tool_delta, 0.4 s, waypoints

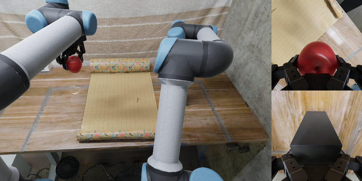R 271 633 796, 31 95 2, -7 0 100, 74. L -294 483 728, 0 100 0, -65 0 -76, 73. Camera 817, 0 67 75, 100 0 0

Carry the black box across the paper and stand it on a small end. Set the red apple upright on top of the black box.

R500500500500500500511 L500500500500500500478
